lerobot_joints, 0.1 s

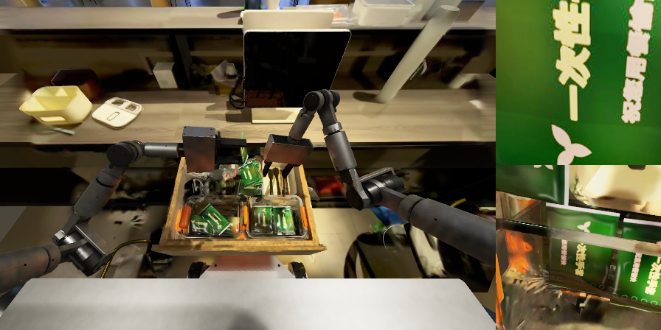R joints 157 -95 -81 -69 21 122 27, 501 -106 23, -17 22 -96, 6 -97 -24, 72. L joints 54 92 -77 -104 -65 55 -58, 493 21 165, 11 -98 -19, 18 -16 97, 62. Base. Head 0 57. Camera 174 -1 585, 54 0 -84, 0 -100 0
{"right_j1.pos": 156.8, "right_j2.pos": -94.5, "right_j3.pos": -81.0, "right_j4.pos": -68.9, "right_j5.pos": 20.9, "right_j6.pos": 122.2, "right_j7.pos": 26.9, "right_grip.pos": 100, "left_j1.pos": 54.1, "left_j2.pos": 91.5, "left_j3.pos": -76.5, "left_j4.pos": -104.1, "left_j5.pos": -65.1, "left_j6.pos": 54.6, "left_j7.pos": -57.8, "left_grip.pos": 86, "forward.pos": 0.0, "left.pos": 0.0, "turn_left.pos": 0.0, "pan.pos": 0.0, "tilt.pos": 57.2}

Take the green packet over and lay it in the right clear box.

{"right_j1.pos": 154.3, "right_j2.pos": -94.0, "right_j3.pos": -74.4, "right_j4.pos": -67.4, "right_j5.pos": 31.0, "right_j6.pos": 119.7, "right_j7.pos": 24.2, "right_grip.pos": 100, "left_j1.pos": 54.1, "left_j2.pos": 91.5, "left_j3.pos": -76.5, "left_j4.pos": -104.1, "left_j5.pos": -65.1, "left_j6.pos": 54.6, "left_j7.pos": -57.8, "left_grip.pos": 80, "forward.pos": 0.0, "left.pos": 0.0, "turn_left.pos": 0.0, "pan.pos": 0.0, "tilt.pos": 57.2}
